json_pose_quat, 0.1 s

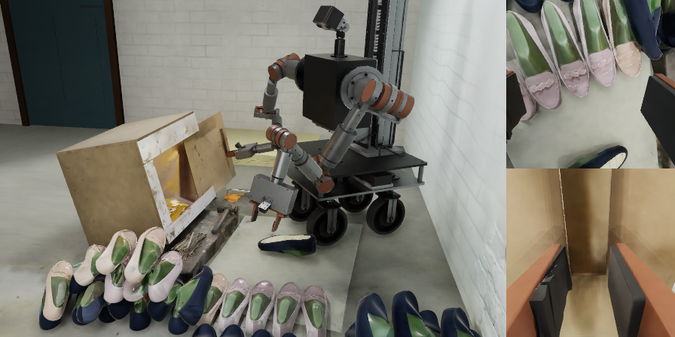R 274 -535 251, 76 -59 -27, -62 -79 -1, 22. L 458 447 339, 28 0 -96, 62 -77 18, 72. Camera 945 1679 1012, -32 -88 -34, -94 34 0
{"right": {"position": [0.274, -0.535, 0.251], "rotation": [0.193, 0.751, -0.262, 0.574], "gripper": 0.022}, "left": {"position": [0.458, 0.447, 0.339], "rotation": [0.048, 0.931, 0.337, 0.132], "gripper": 0.072}}

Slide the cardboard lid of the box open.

{"right": {"position": [0.272, -0.538, 0.251], "rotation": [0.197, 0.753, -0.258, 0.572], "gripper": 0.016}}
